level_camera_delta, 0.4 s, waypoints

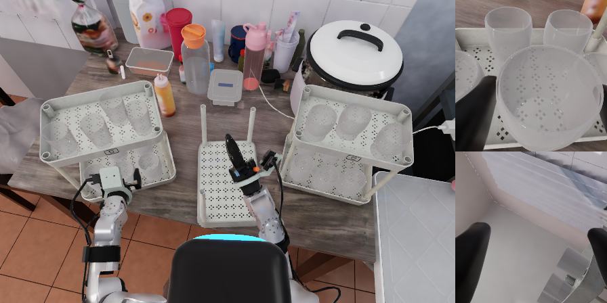R 12 557 359, -45 -49 75, -2 84 54, 71. L -294 789 387, -15 42 90, 98 -3 18, 68. Camera 907, 2 86 51, 100 -2 0

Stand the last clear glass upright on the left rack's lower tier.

R500500500500500500501 L487500503501496504487
